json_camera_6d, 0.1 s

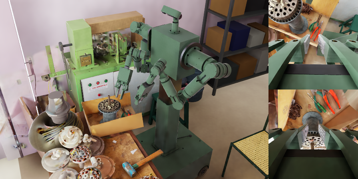R -111 52 2017, -26 95 15, 83 30 -46, 32. L 27 86 1908, -29 58 76, 72 -39 58, 25. Camera 1374, 0 -83 -56
{"right": {"position": [-0.111, 0.052, 2.017], "rotation": [0.487, -0.001, 0.874, 0.833, 0.300, -0.464], "gripper": 0.032}, "left": {"position": [0.027, 0.086, 1.908], "rotation": [-0.631, -0.715, 0.301, 0.718, -0.391, 0.576], "gripper": 0.025}}

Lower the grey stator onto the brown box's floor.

{"right": {"position": [-0.119, 0.049, 2.002], "rotation": [0.473, 0.043, 0.880, 0.834, 0.300, -0.463], "gripper": 0.034}, "left": {"position": [0.027, 0.086, 1.908], "rotation": [-0.632, -0.714, 0.302, 0.718, -0.391, 0.576], "gripper": 0.027}}
